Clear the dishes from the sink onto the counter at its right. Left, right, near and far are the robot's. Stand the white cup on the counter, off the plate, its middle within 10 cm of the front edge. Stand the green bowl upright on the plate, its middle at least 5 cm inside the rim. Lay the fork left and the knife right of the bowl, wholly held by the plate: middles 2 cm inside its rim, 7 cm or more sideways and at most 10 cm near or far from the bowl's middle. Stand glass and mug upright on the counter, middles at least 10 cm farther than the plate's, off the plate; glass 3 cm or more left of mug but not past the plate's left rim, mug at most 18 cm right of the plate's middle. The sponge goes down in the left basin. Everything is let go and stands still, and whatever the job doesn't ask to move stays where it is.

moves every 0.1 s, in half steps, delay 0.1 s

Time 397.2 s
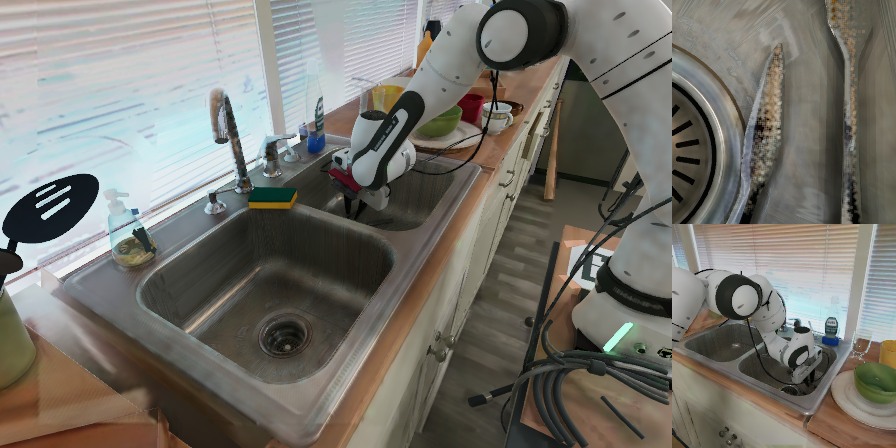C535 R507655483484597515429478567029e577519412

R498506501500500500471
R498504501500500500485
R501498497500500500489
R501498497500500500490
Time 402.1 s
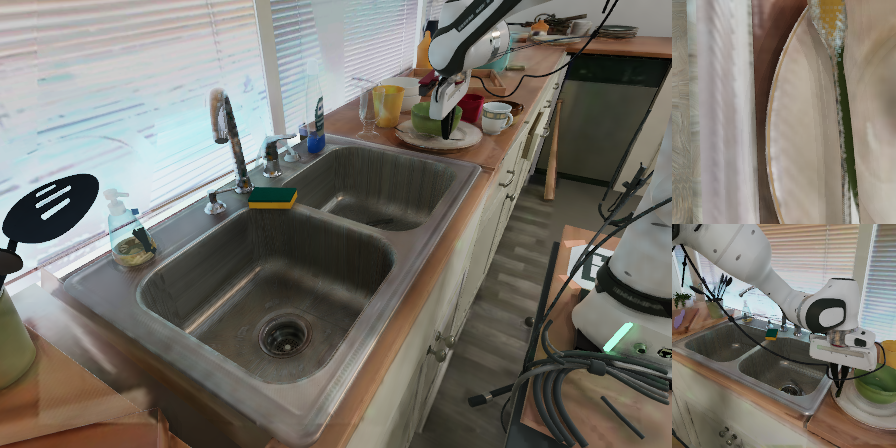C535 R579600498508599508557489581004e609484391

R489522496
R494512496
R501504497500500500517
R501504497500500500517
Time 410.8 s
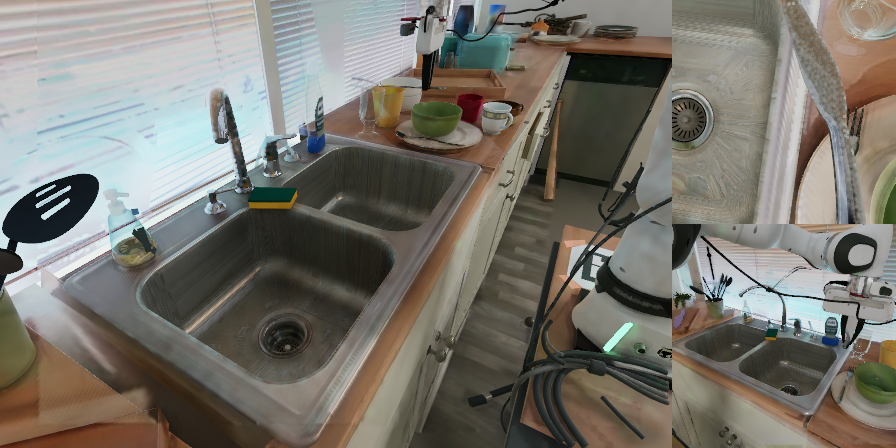C535 R559565503497600494539507592019e607489399

hold
R508502512499502498490e498506510
R532512545499508498490e498520534
R565528587498514496490e501540568
R599544617496518495490e509562595
R620552623495522498490e525576605
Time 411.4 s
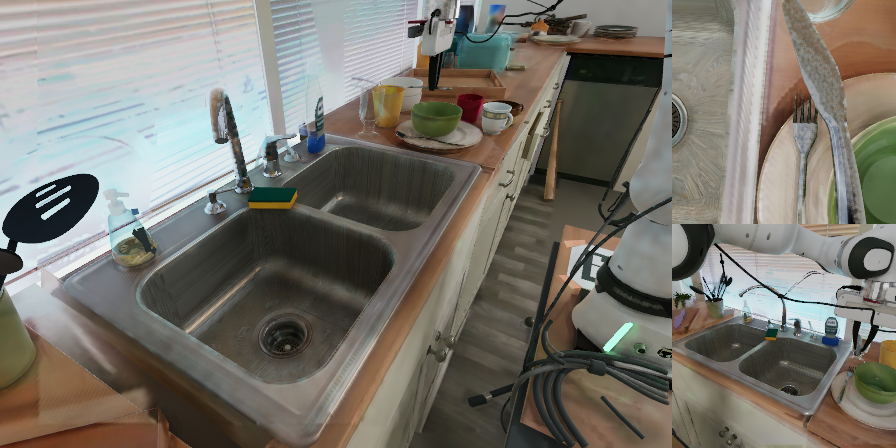C535 R572571518498600493549507587019e610495408

R631552613494524501490e541582600
R632550593495522503490e551578584
R609542568495518503490e548568564
R564524538497510504490e530544537
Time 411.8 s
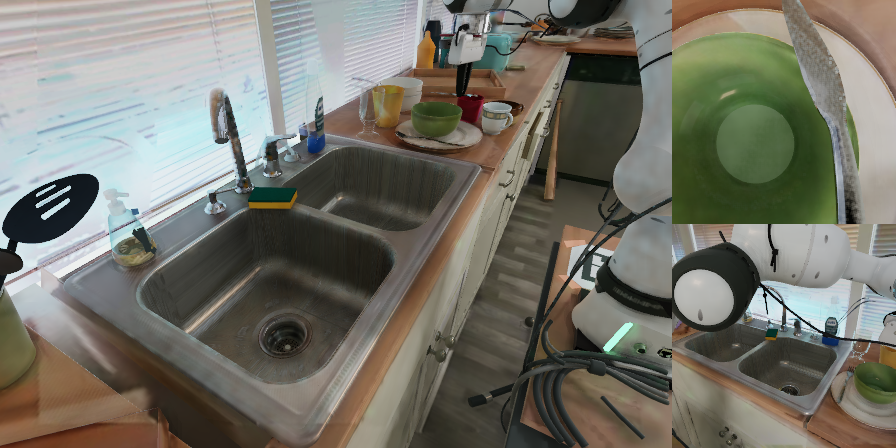C535 R600582538495599489562512577019e617508424

R519506513e509516514
R494496501
R495498498
hold
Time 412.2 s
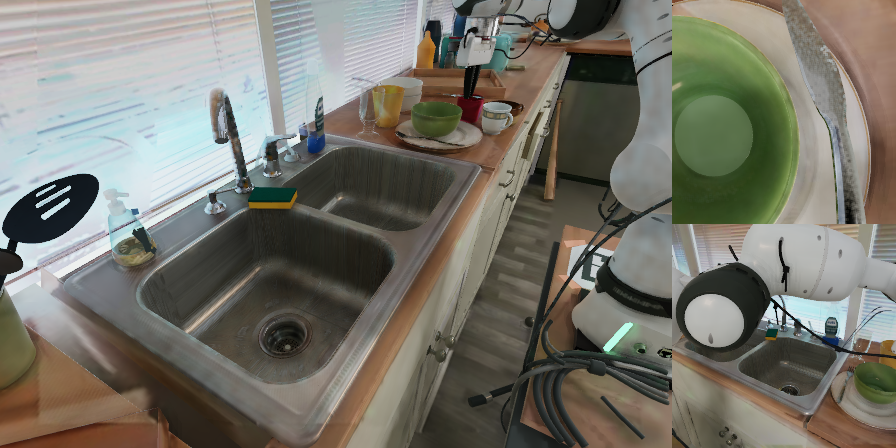C535 R601582539494599489563513577019e619512428

R504502500
hold
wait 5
R500530500
R500560500
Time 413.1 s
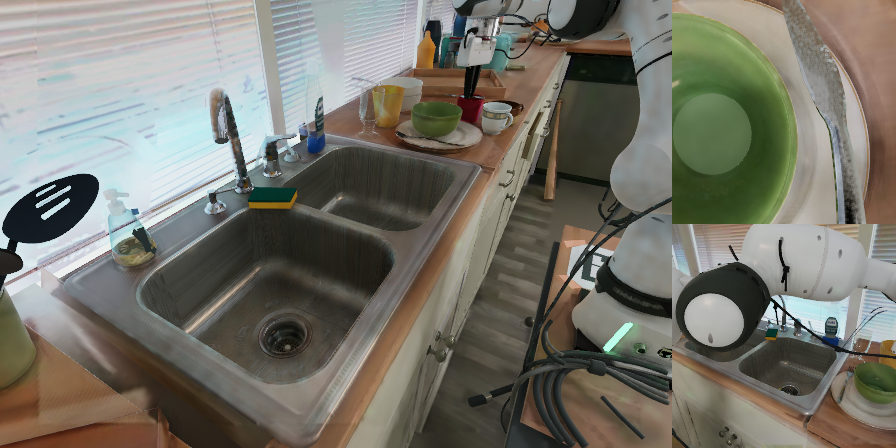C535 R602584539494599488563513576019e619513428

R499554503
R499550503
R500548500
R500558500
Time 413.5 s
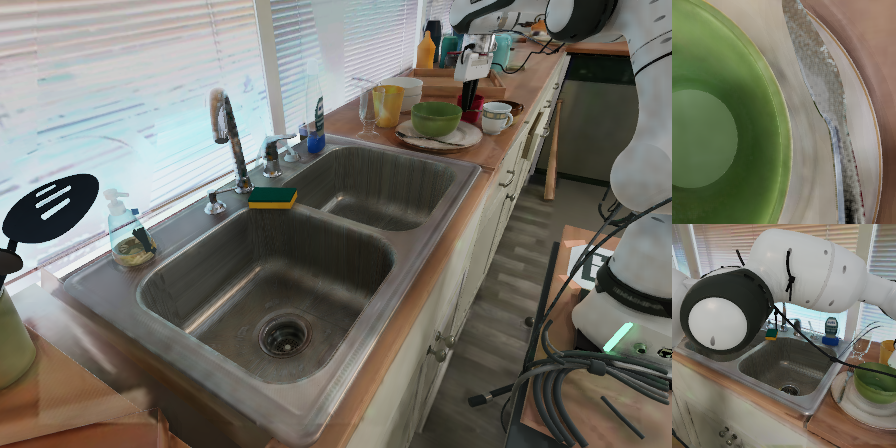C535 R602596539494599488563513576019e619514429

R501548502
R499526503
R499510498
R500508500
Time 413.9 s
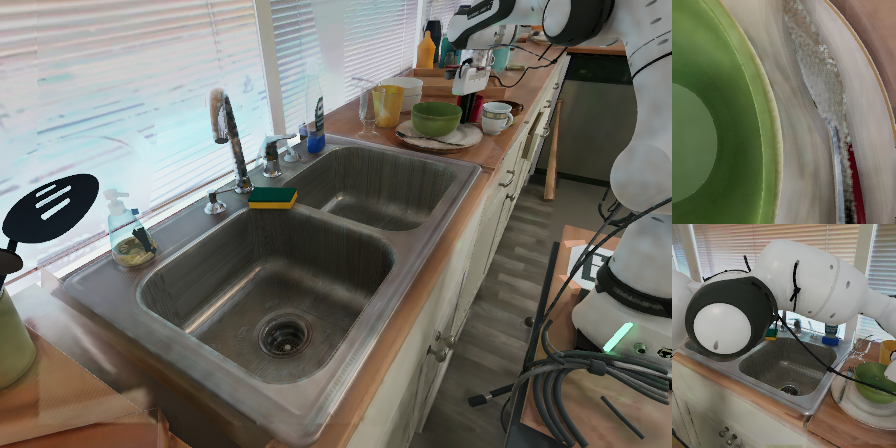C535 R602603539494599489563512576019e619515430

R500506500500500500514
R500506500500500500508
R500506500500500500505
R500506500
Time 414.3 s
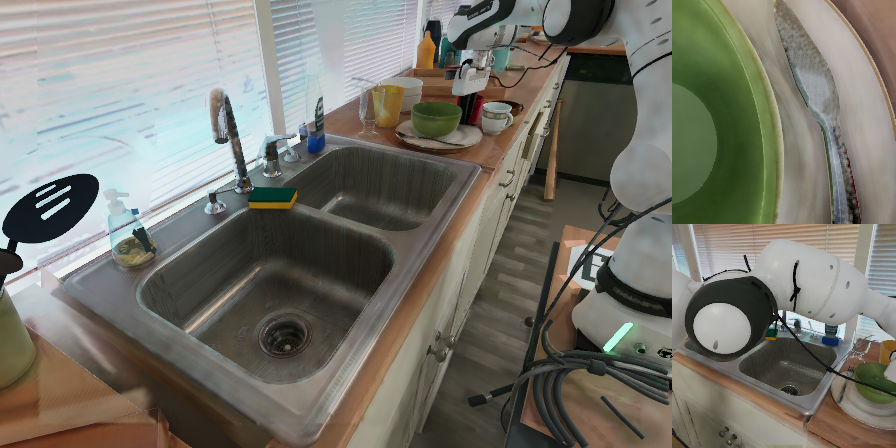C535 R602603539494599489563512576026e619515430

R499506498
R499506498
R499506498
R501474502
R503440505
R498404496503496501505
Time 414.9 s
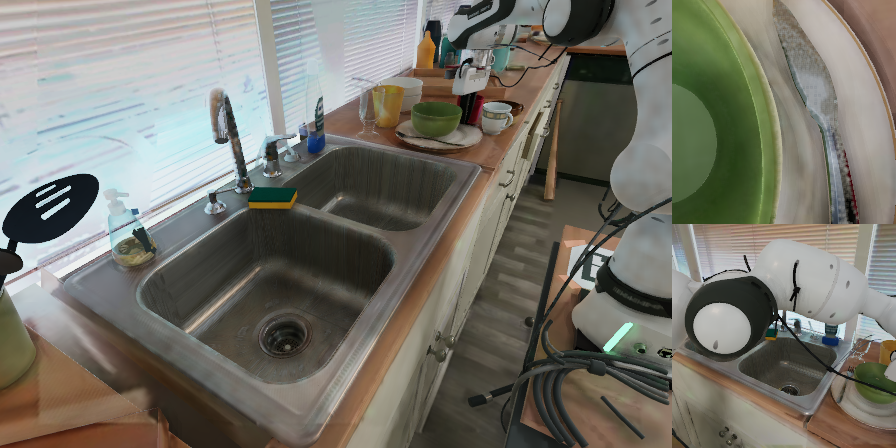C535 R602599540494599489563512577026e619513428

R495392485504492505505
R478412453507484510517
R468430431509478515515
R462440419512476516521
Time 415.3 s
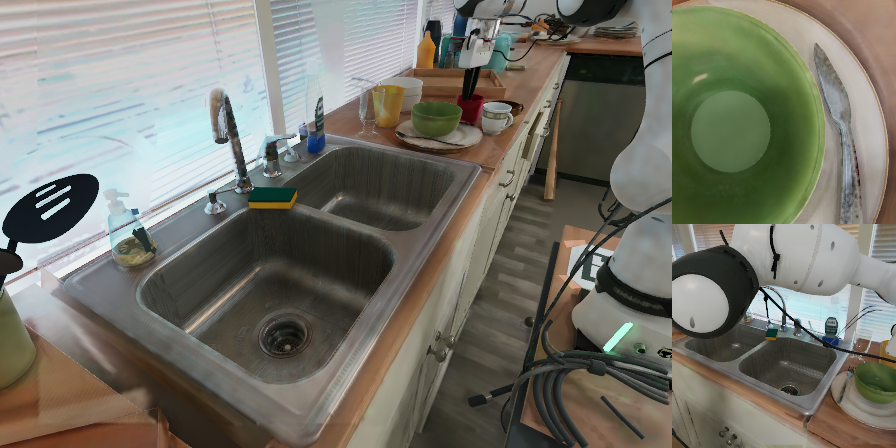C535 R598580533489599493553512584044e620503419

R464436418513476518515
R470446432509480515516
R477458447508484512510
R488480475505492506505
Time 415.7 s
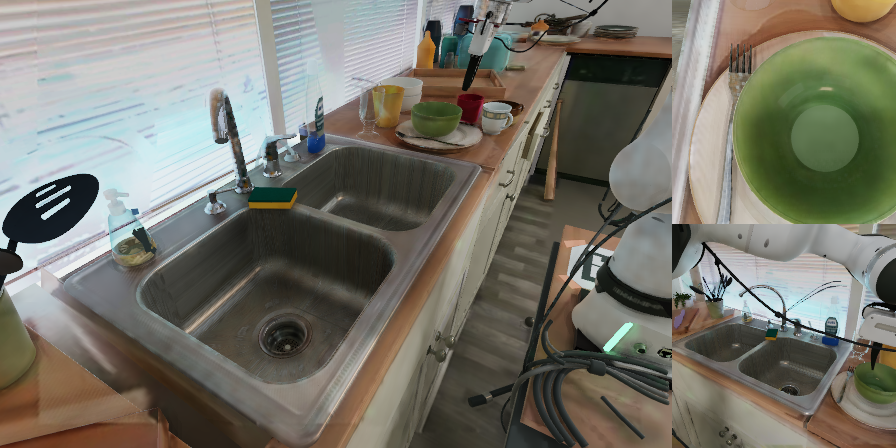C535 R591568518479598497538511592067e622489404

R494492492
R501500502
hold
R498496501
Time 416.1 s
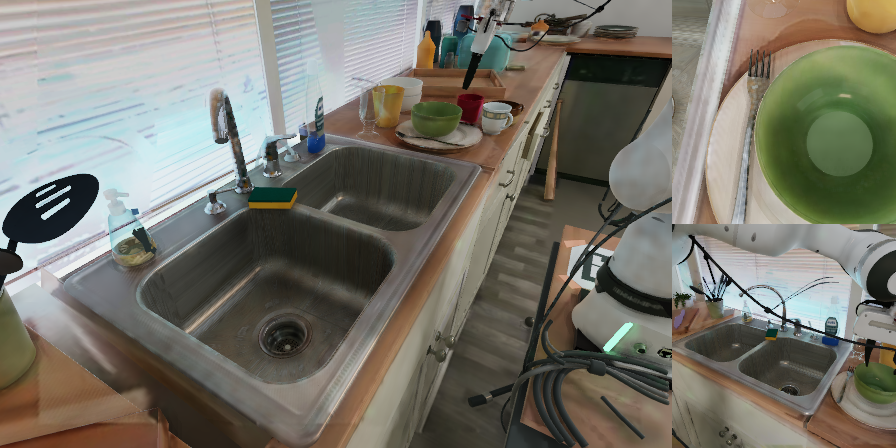C535 R591568517478597498538510592067e622487401

hold
hold
hold
R486502498e496500500
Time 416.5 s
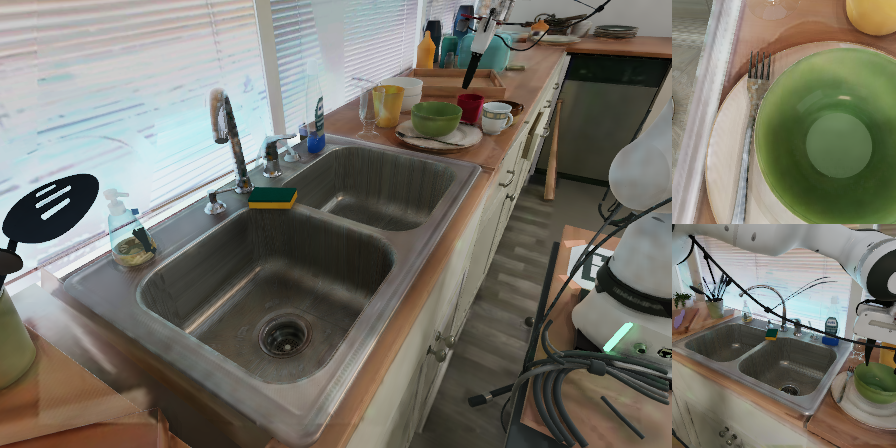C535 R591568518478597498538510592067e622487401

R448510493503496501500e486500498
R392524482505492502500e471500496
R342538468508490503500e458500491
R307546447509490505500e449500486
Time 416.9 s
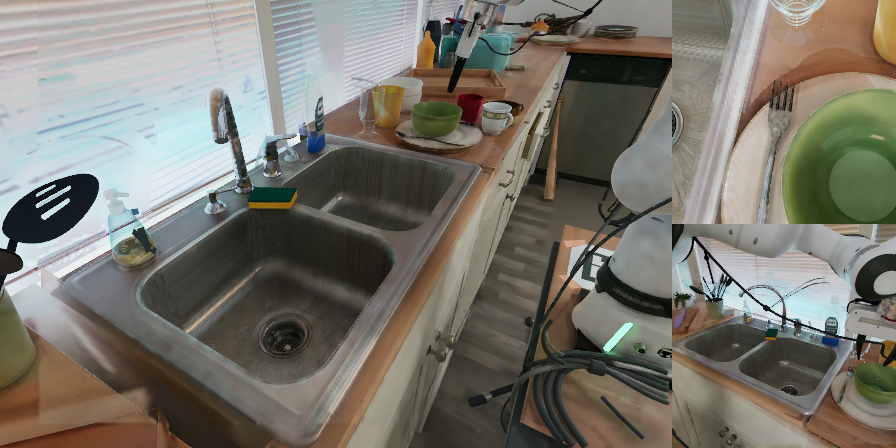C535 R570572514476597500532508594067e617487400

R290548424508488507500e445500482
R280552398508486507500e442500474
R280552371509486509500e441500468
R289552347510486511500e441500459
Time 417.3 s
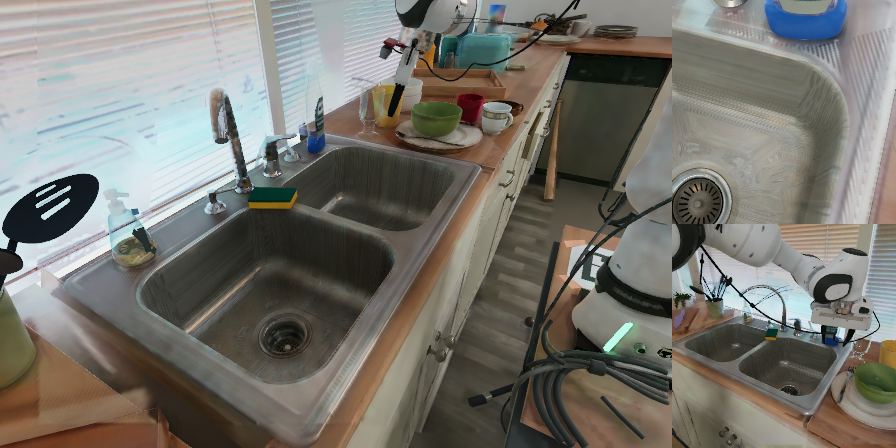C535 R523582492470595502521505598067e606487395

R310548331508488512500e447498454
R339542326507488510500e454498453
R369536330505488511500e463498453
R396532341504490509500e470498455
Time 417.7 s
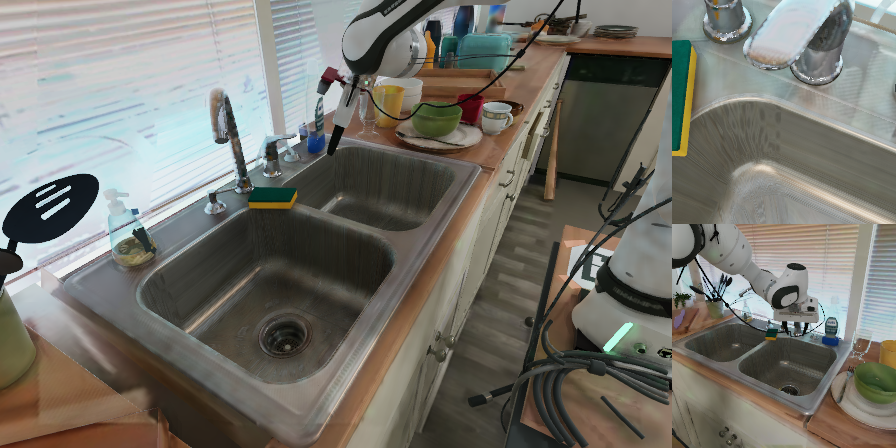C535 R486591454462593502510501600067e595487386

R426526367503494507500e478498462
R451516401503496505500e486498469
R477508447e494498483
R496502486e499498494
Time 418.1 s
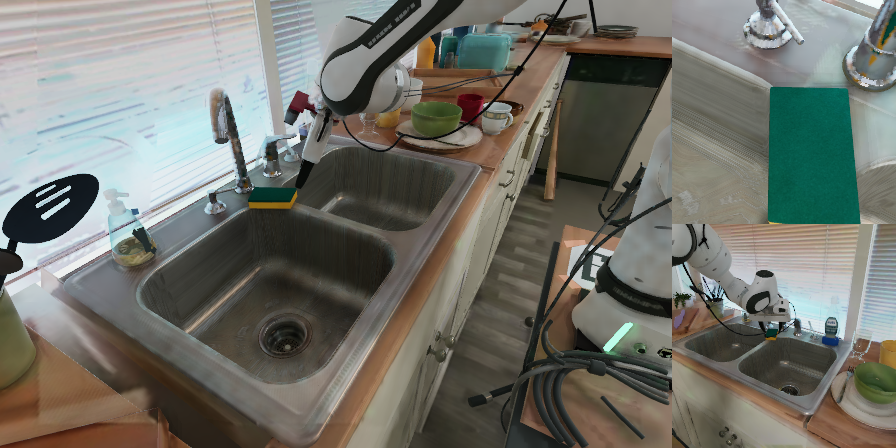C535 R474595432458591502505500600067e591487380

R504498503
R504498503
hold
hold
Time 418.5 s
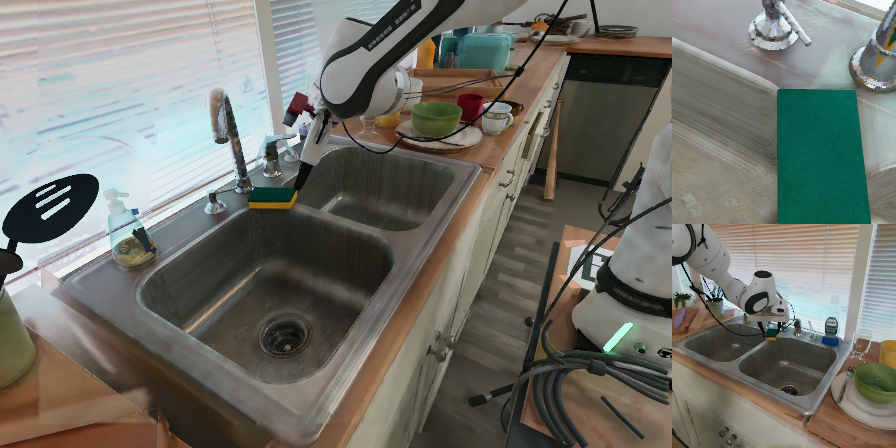C535 R474595432458591502506500600067e590488380

R480522496502502508500
R462544494501506517500
R454562495501504515500
R461562503502502508500
R472530506
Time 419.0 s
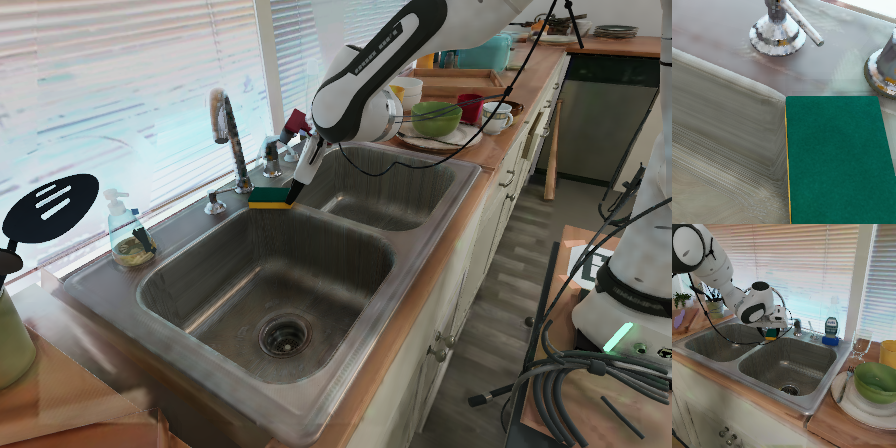C535 R467606431451587504509500600067e585492382

R483514501
R496506500500500500483
R496502502500500500483
R496502502500500500491
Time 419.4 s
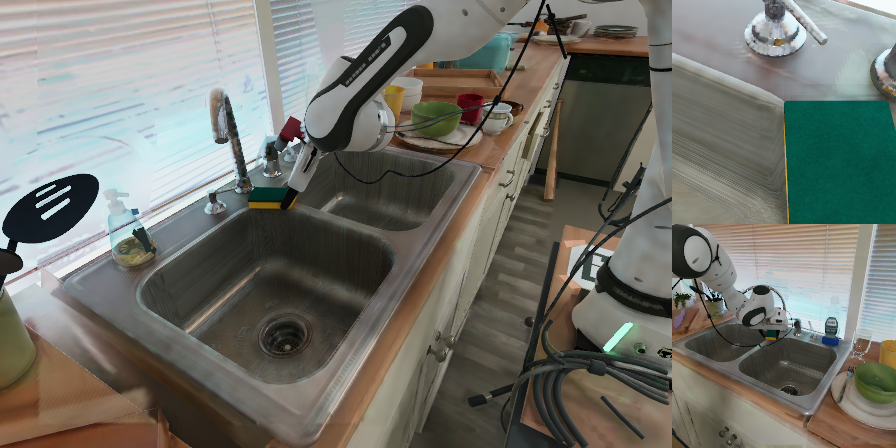C535 R465607431451587504509500600052e582494384

hold
hold
hold
R498478492499502498500
R498454481499504494500
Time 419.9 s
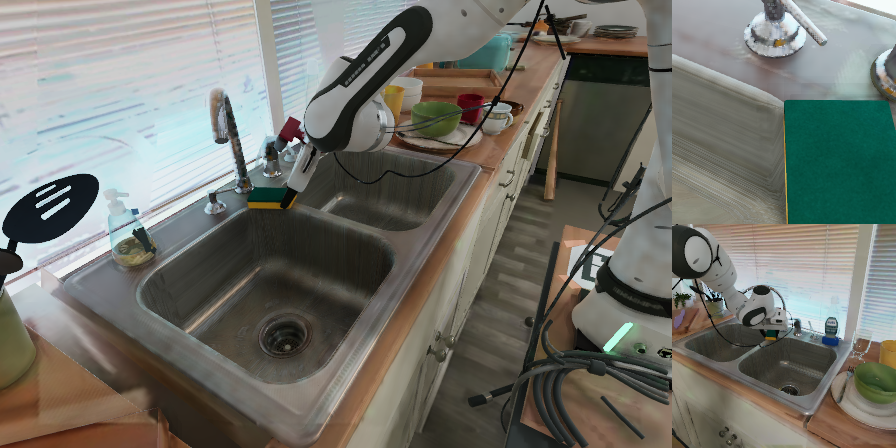C535 R465607431451587505509500600051e582494383

R496448464498504490500
R498466459499506487500
R498488468499506489500
R497490475500504491500
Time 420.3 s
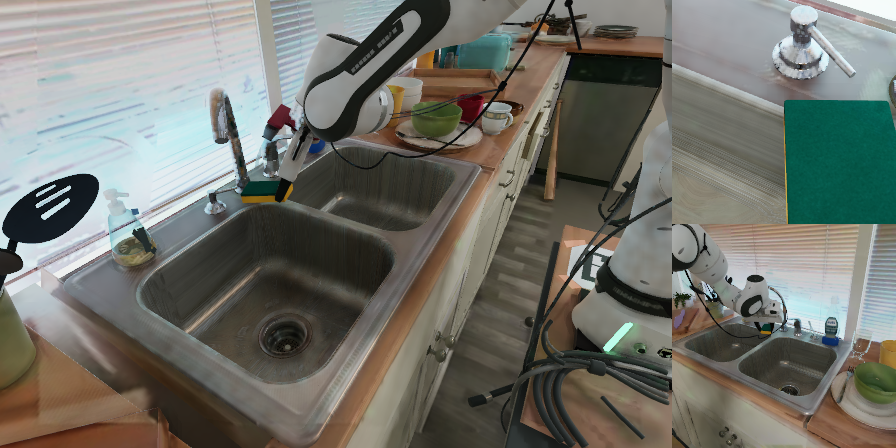C535 R464599423458590505512500599051e584491377

R499488485
R501490488500502496500
R501496488500504496500
R499496483
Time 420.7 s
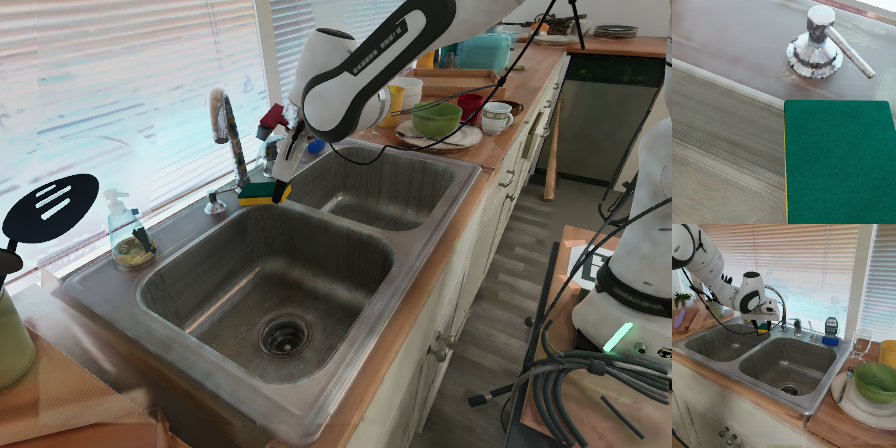C535 R464598420461592505514500599051e584490375

R499492485498502496500
R503494488500502496500
R501492488500502496500
R499494487
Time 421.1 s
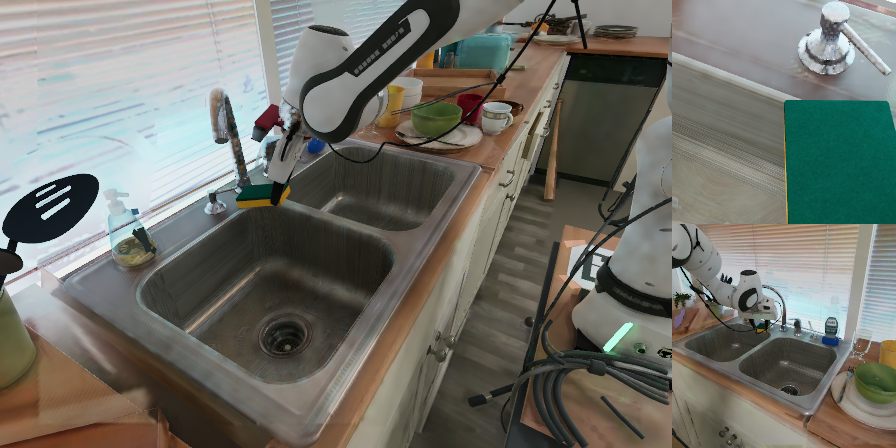C535 R463597417463593506515500599051e584490374

R500498496
hold
hold
hold
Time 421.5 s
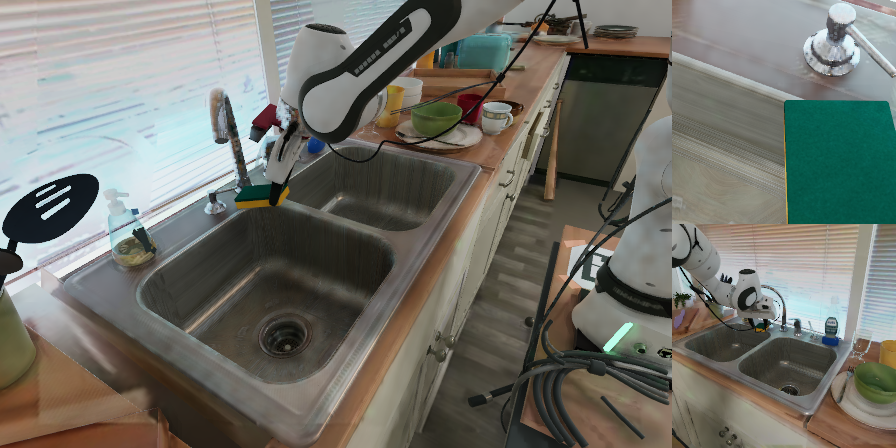C535 R463596417463593505515500599051e583490373

hold
R499520478498502496500
R496542458499502494500
R493538461
R490536469501502497500
R496536469498504496500
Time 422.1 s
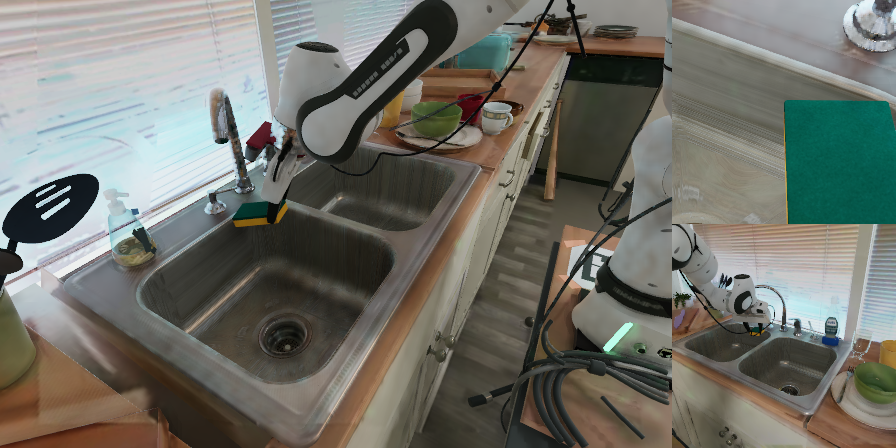C535 R462604409467594505516500599051e580492371

R493548452500504496500
R489554448501502497500
R490550456500502496500
R492546460
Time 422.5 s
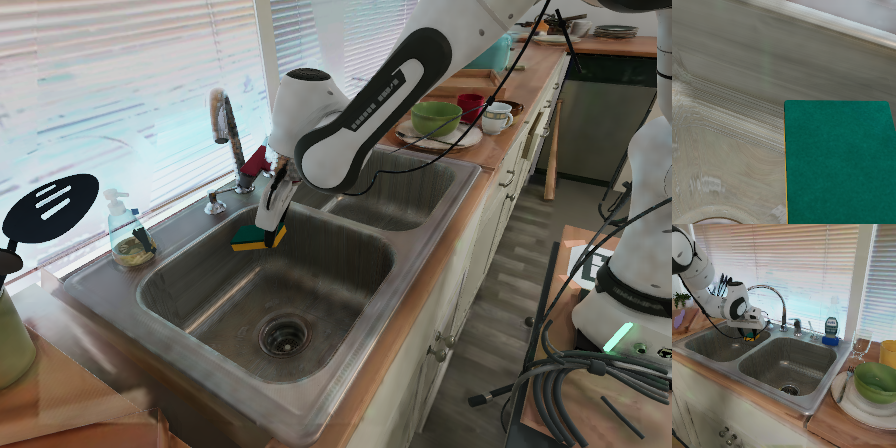C535 R461615398470595505518501598051e576496369

R489548459500502496500
R490554456500504496500
R489554459
R490558469501502497500
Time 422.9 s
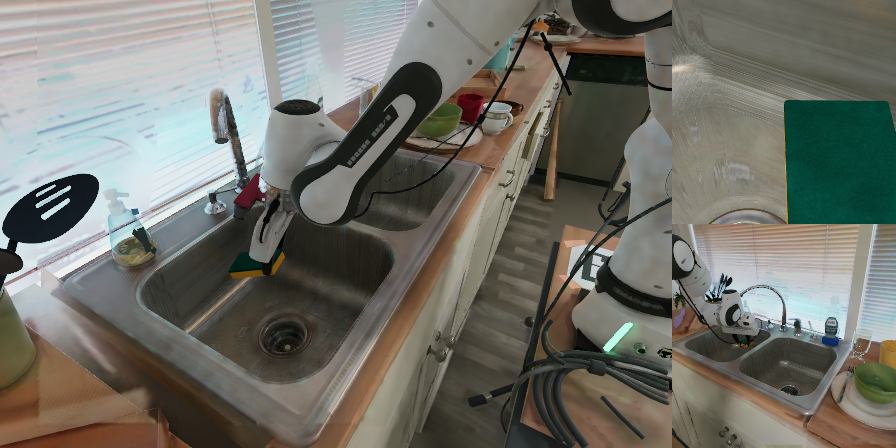C535 R460625389474596505520500598051e570501366

R495564480
R493564486
R493566490
R495568494
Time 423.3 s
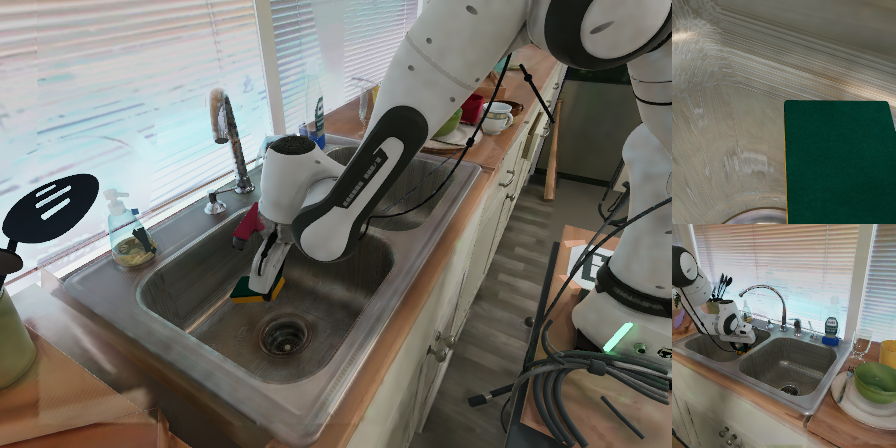C535 R459639385475597506520499598051e564507364

R496556502
R496540502
R496526500
R496516500
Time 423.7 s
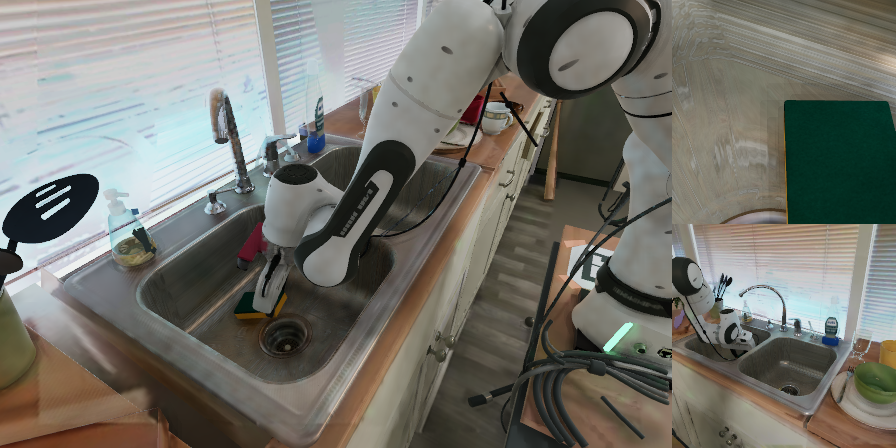C535 R459648385475597506521499598051e559513364

R496512502
R498504501498500501517
R497500499498500501517
R500500500500500500509
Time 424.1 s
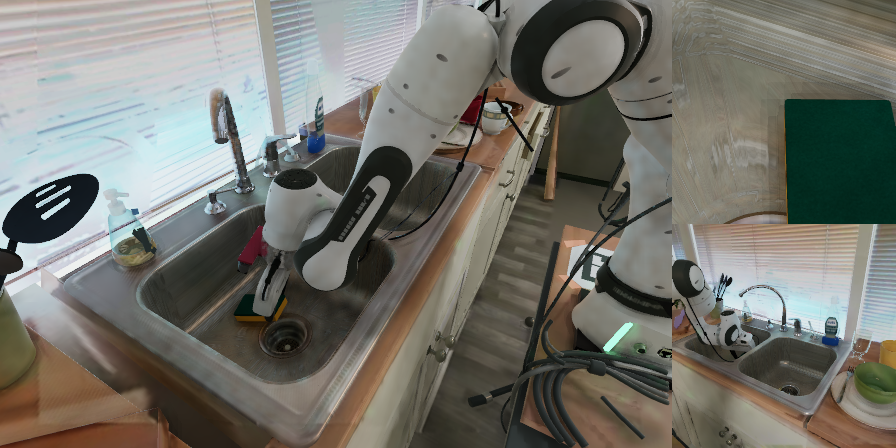C535 R459650385475597506521500598067e559514364

hold
hold
hold
R500468500
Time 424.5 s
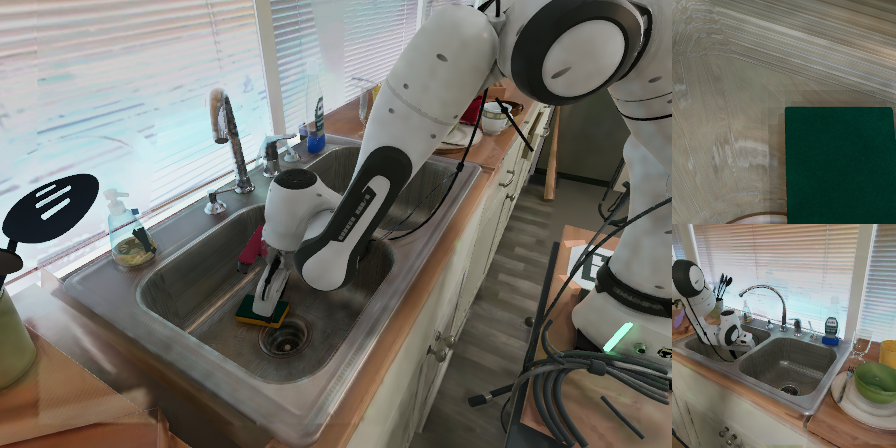C535 R459650385475597506521500598067e560512364

R500434500
R505398497
R511388499
R515392499
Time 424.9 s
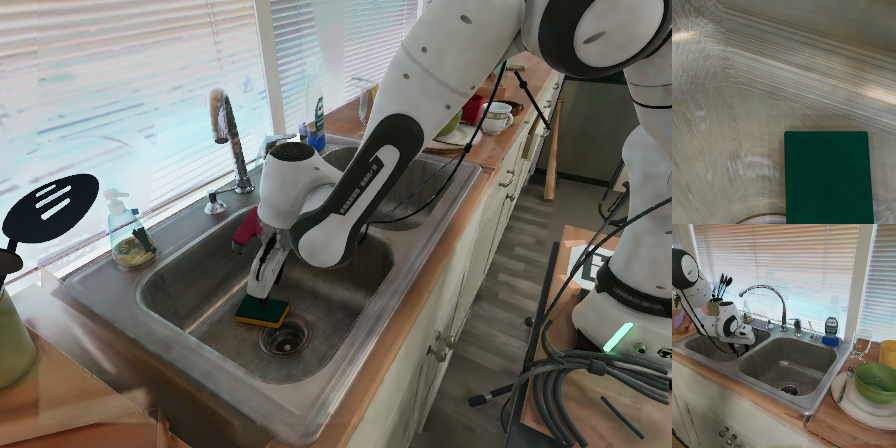C535 R459632385474597505520500598067e567504363

R515396499
R516394497
R514394498
R513408499
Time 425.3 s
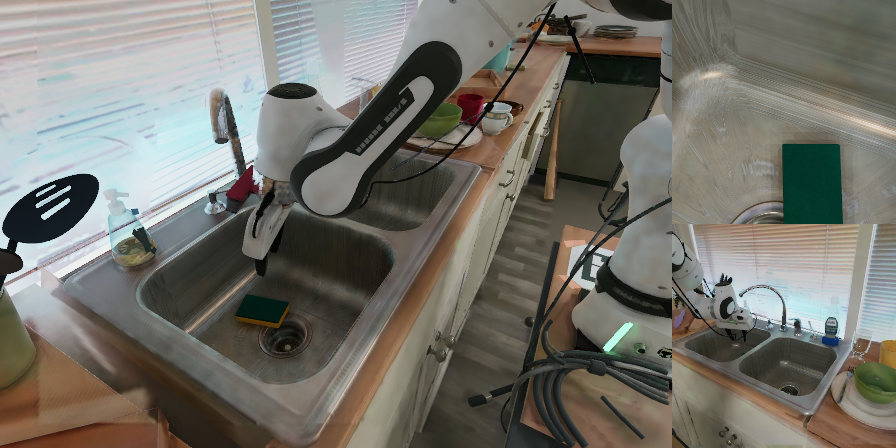C535 R461609385474596505520500598067e578494363

R511426499
R507466501
R503492501
R501508502
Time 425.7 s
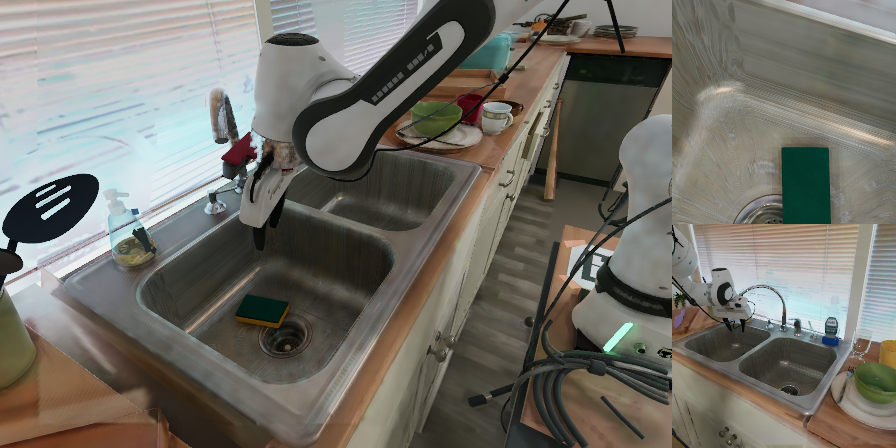C535 R463599384475597505521500598067e584489363

R498504501
hold
hold
hold
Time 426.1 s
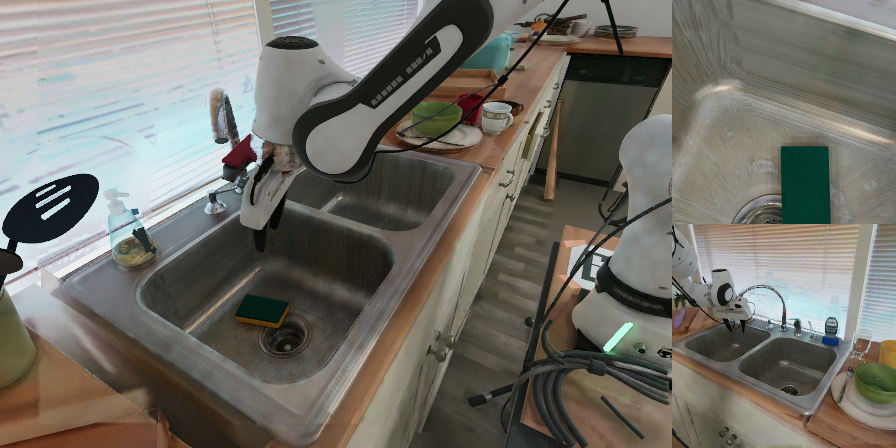C535 R462600384475597506521500598067e584489363

hold
hold
hold
hold
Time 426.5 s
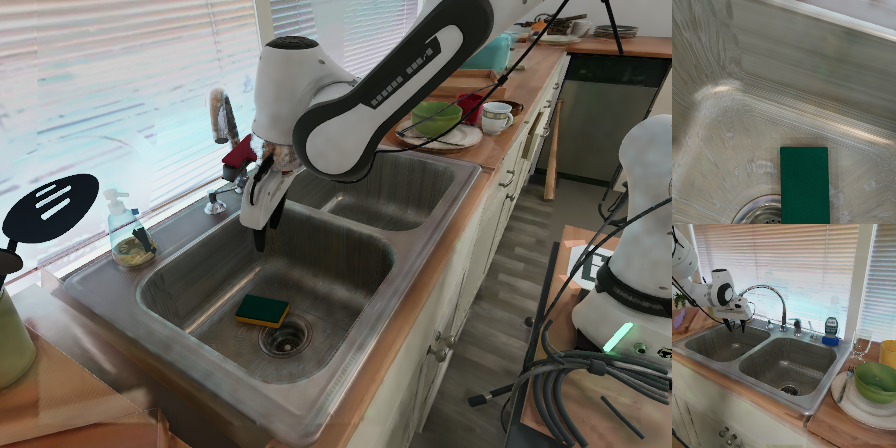C535 R462600385475597506521500598067e584489363

hold
hold
hold
hold
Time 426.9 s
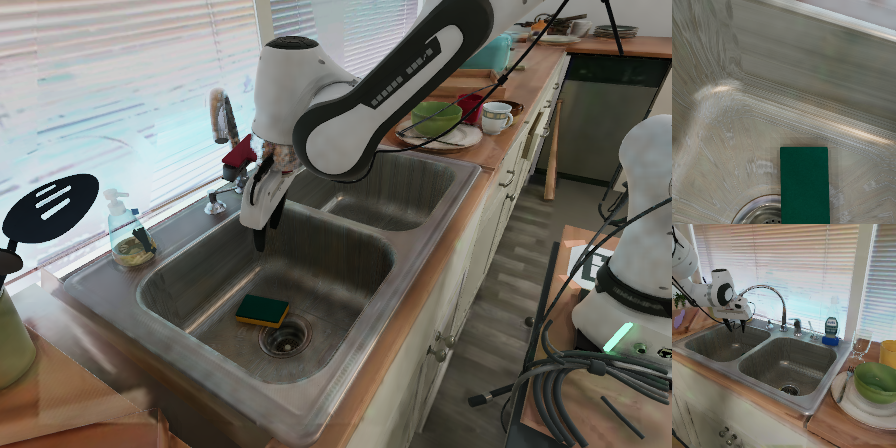C535 R462600385475597506521499598067e584489363

hold
hold
hold
hold
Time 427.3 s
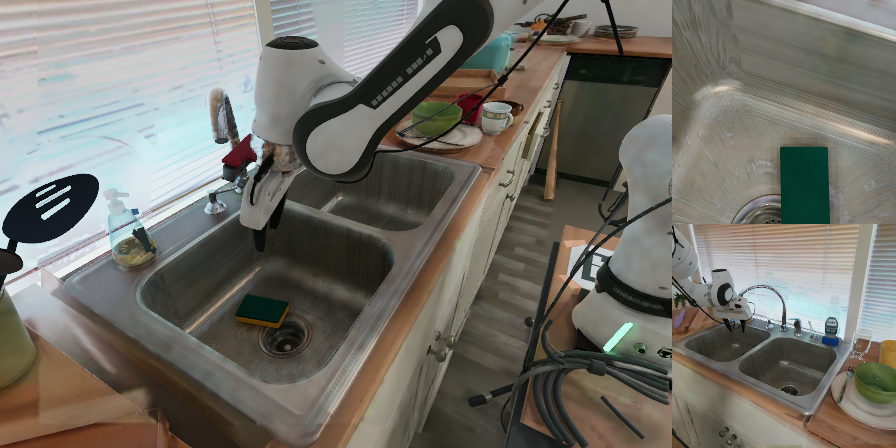C535 R462600385475597506521499598067e584489363

done
